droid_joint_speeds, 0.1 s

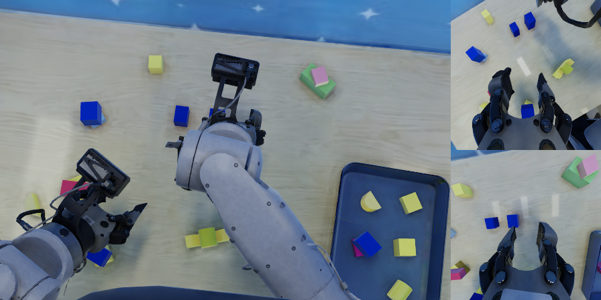R joints -58 -96 47 -79 -92 49 75, 470 14 81, 51 -4 -86, -8 -100 0, 43. L joints 106 -40 -68 -132 59 13 -38, 311 170 120, 61 -35 -71, -50 -87 0, 49. Camera 197 -4 1020, 23 3 -97, 14 -99 0

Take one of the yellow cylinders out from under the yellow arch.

[-1.02, 0.67, -0.14, -0.93, -0.17, 0.56, -1.27, 0.64, -0.31, -0.03, 0.16, 0.00, 0.03, -0.15, -0.42, 0.59]
